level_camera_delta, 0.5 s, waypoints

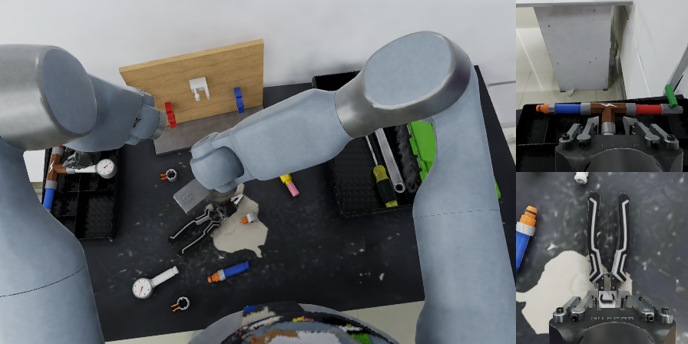R -92 924 230, -8 100 -5, -65 -1 76, 27. L -438 831 335, -71 70 0, 0 0 100, 36. Camera 940, 0 94 34, 100 0 0

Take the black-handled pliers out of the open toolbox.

R500500501500500500517 L500500500500500500501
